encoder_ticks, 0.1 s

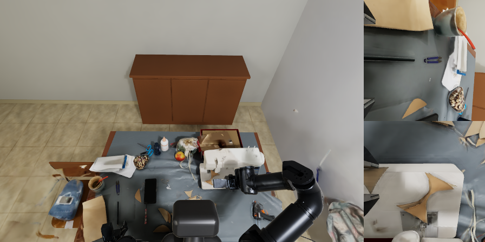R joints 52 -132 -25 -132 -55 40 -1, 406 -248 118, 39 9 -92, 92 4 40, 37. L joints 97 58 18 -131 50 -27 36, 182 408 63, 81 18 -56, 22 -98 0, 94. Camera -80 44 1269, 65 0 -76, 1 -100 1
2636,551,1760,548,1425,2500,2033,37,3152,2705,2256,554,2620,1741,2452,94

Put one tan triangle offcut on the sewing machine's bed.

2630,554,1764,551,1428,2497,2038,30,3152,2705,2256,554,2620,1741,2452,94
